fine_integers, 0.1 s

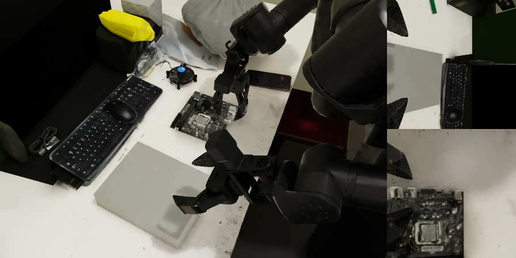R 233 -178 35, 3 17 -98, 99 -17 0, 51. L 270 215 220, 81 -14 -57, -16 -99 2, 95. Camera 104 664 971, 18 -62 -76, -96 -28 0
23276,-17795,3451,-23094,-19547,-2057,5052,27041,21494,21981,26986,-1995,14104,9460

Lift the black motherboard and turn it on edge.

23218,-17616,2597,-23156,-19443,-1953,996,27041,21494,21981,26986,-1995,14104,9460
